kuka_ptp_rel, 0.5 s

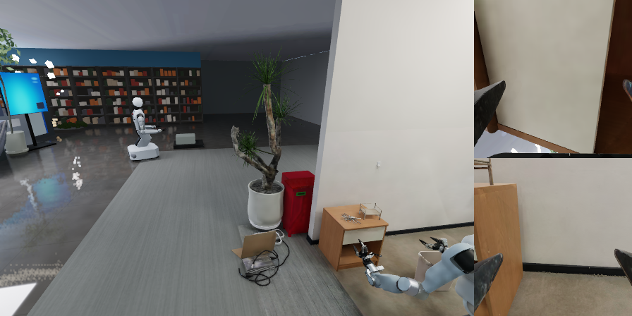R joints -89 86 33 115 0 1 -1, 491 -243 333, 100 -1 -4, -1 -100 7, 101. L joints 41 -78 1 -34 60 6 -63, 666 213 238, 91 -4 41, 41 -3 -91, 101. Camera -629 1500 1481, 93 -20 -32, -22 -98 0

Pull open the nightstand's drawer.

L: PTP_REL {A1 -2.87, A2 0.36, A3 4.10, A4 1.80, A5 -3.93, A6 0.56, A7 0.10}
